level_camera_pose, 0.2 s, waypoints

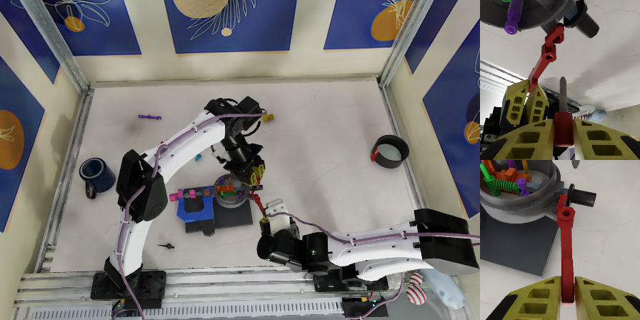R 69 890 330, -33 56 76, 92 1 39, 8. L 37 811 416, 43 84 -33, 63 -2 78, 12. Camera 977, -1 86 51, 100 1 0
R517723333467556576592501539008 L509703354543584467563498578012

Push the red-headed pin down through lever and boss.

R517722333466554577592504538000 L509707353542584464563502578000
